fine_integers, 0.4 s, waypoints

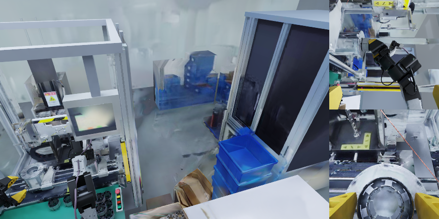R 527 -156 225, 77 2 -64, 1 -100 -2, 60. L 325 126 288, 74 -68 -2, 3 0 100, 94. Camera -448 -399 1104, 81 -24 -53, -29 -96 0
52715,-15615,22476,-28217,-52,-13230,6016,32529,12589,28818,14789,6702,6275,9363

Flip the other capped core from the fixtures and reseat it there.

53076,-15591,24976,-27809,117,-13976,1927,32530,12589,28819,14784,6693,6268,9355
